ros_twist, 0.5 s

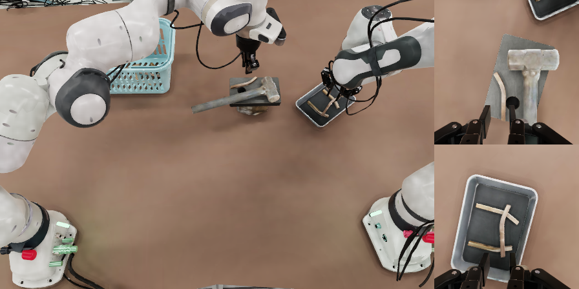R 408 -404 108, 0 0 -100, -64 -77 0, 28. L 473 -110 189, 2 -5 -100, -97 -23 -1, 29. Camera -245 9 1071, 45 -1 -89, -4 -100 -1

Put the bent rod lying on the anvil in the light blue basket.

right_twist: {linear: {x: 0.037, y: -0.022, z: -0.094}, angular: {x: 0.01, y: -0.02, z: 0.00}}
right_gripper: {position: 0.028}
left_twist: {linear: {x: 0.006, y: -0.008, z: -0.086}, angular: {x: -0.02, y: -0.01, z: 0.02}}
left_gripper: {position: 0.028}
